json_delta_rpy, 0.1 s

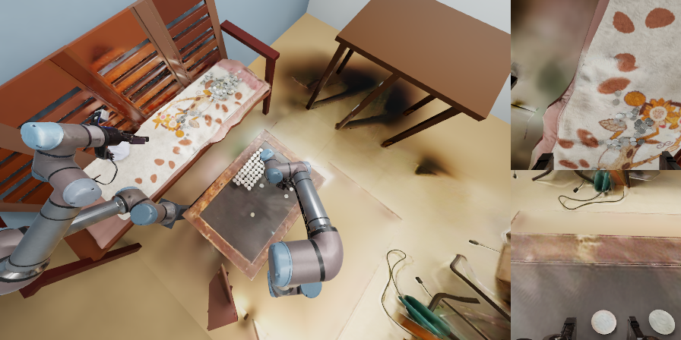R 454 -257 30, -23 -66 -71, -94 33 0, 45. L 370 539 352, 48 1 -87, -1 100 1, 88. Camera 250 -94 989, 23 9 -97, 34 -94 0

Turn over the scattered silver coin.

{"right": {"position": {"x": 4.7, "y": 2.0, "z": 0.3}, "rotation": {"roll": 2.8, "pitch": -0.9, "yaw": -0.1}}}
